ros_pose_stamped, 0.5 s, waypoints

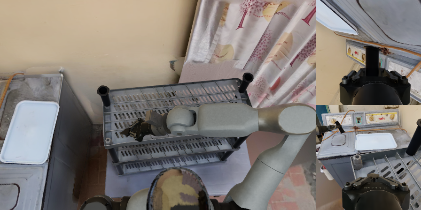R 312 189 537, 8 76 -65, 99 -11 0, 0. L 109 812 369, 75 63 -21, -64 60 -48, 31. Camera -48 53 1510, 45 -1 -89, 2 -100 2
right_pose: {position: {x: 0.3123, y: 0.1889, z: 0.5372}, orientation: {x: -0.675, y: -0.606, z: -0.312, w: 0.283}}
right_gripper: {position: 0.0000}
left_pose: {position: {x: 0.1086, y: 0.8122, z: 0.3694}, orientation: {x: -0.444, y: 0.640, z: 0.059, w: 0.624}}
left_gripper: {position: 0.0305}

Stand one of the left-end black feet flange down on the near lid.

right_pose: {position: {x: 0.3121, y: 0.1889, z: 0.5370}, orientation: {x: -0.675, y: -0.606, z: -0.312, w: 0.283}}
left_pose: {position: {x: 0.1164, y: 0.7688, z: 0.3399}, orientation: {x: -0.290, y: 0.734, z: 0.075, w: 0.610}}
left_gripper: {position: 0.0000}
